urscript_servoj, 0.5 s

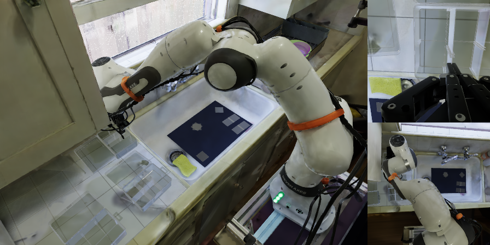R joints 22 46 4 -82 -4 127 113, 643 308 92, -4 -1 -100, 100 7 -4, 1. Camera -49 565 868, 51 -46 -73, -67 -74 0
servoj([0.3900, 0.8107, 0.0659, -1.4379, -0.0655, 2.2207, 1.9641])
rq_move(252)

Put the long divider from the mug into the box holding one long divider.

servoj([0.3894, 0.8138, 0.0663, -1.4386, -0.0669, 2.2230, 1.9627])
rq_move(255)
